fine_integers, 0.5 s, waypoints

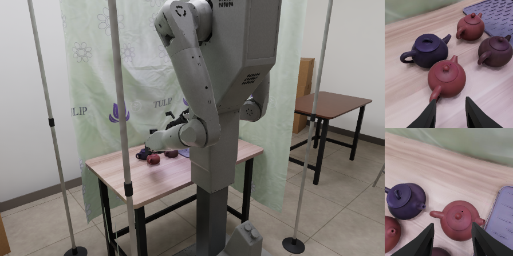R 522 -66 137, 60 46 -66, 48 -86 -16, 41. L 365 121 123, 75 -40 -54, -47 -88 0, 31. Base. Camera -937 842 793, 75 -57 -34, -61 -80 0
52233,-6566,13685,-25183,-5647,-10711,4066,36472,12101,12315,24899,-6191,13697,3057,0,0,0

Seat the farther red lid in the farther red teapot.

52219,-6776,13777,-25155,-5634,-10710,4162,36482,12077,12332,24892,-6197,13705,3160,-6,-1,0
